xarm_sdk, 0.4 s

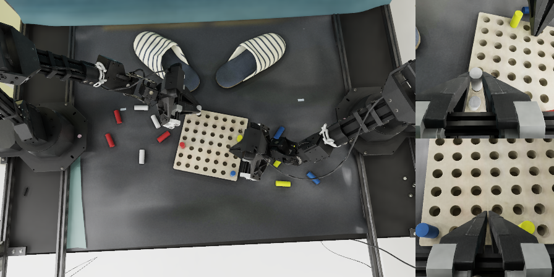R -68 -54 29, 20 72 -66, 96 -27 0, 0. L 53 44 62, -15 -80 -58, -99 11 11, 12. Camera -219 23 875, 22 -1 -98, -5 -100 0
right.set_servo_cartesian([-68.4, -54.0, 28.9, -179.8, -48.6, 74.3])
right.set_gripper_position(0)
left.set_servo_cartesian([53.4, 43.8, 61.7, 169.6, -54.0, -88.0])
left.set_gripper_position(151)

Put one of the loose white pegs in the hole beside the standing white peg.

right.set_servo_cartesian([-69.2, -56.1, 26.0, -180.1, -47.8, 74.7])
left.set_servo_cartesian([52.2, 44.7, 47.2, 167.9, -53.1, -86.0])
left.set_gripper_position(0)
